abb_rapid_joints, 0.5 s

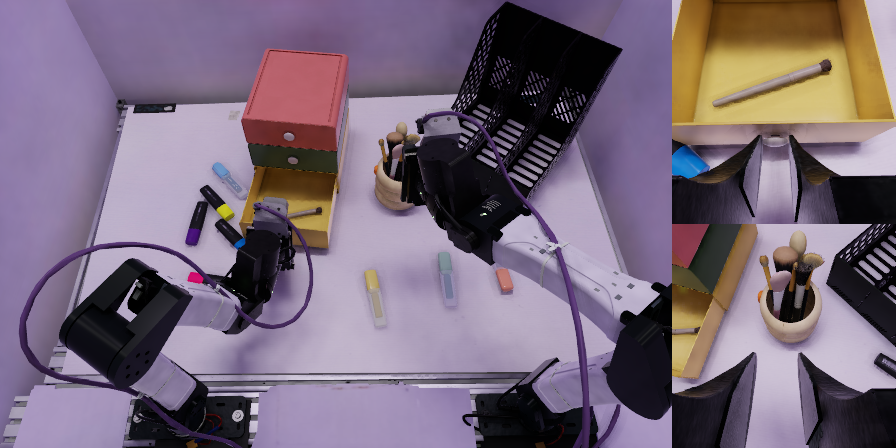R joints 37 78 61 -9 24 15, 367 -104 222, 90 16 -40, 15 -99 -5, 33. L joints -35 88 21 46 -23 -9, 339 150 60, 93 -15 -33, -16 -99 0, 21. Camera -184 20 942, 53 2 -85, -1 -100 -3
T_ROB_R: MoveAbsJ [36.7,78.2,61.1,-8.8,24.3,15.0], vmax, fine, tool0;
T_ROB_R: g_MoveTo 32.9;
T_ROB_L: MoveAbsJ [-34.7,88.1,21.2,46.0,-23.4,-9.3], vmax, fine, tool0;
T_ROB_L: g_MoveTo 21.0;

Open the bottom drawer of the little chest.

T_ROB_R: g_MoveTo 33.3;
T_ROB_L: MoveAbsJ [-35.5,86.5,20.6,43.8,-25.1,-10.0], vmax, fine, tool0;
T_ROB_L: g_MoveTo 44.3;
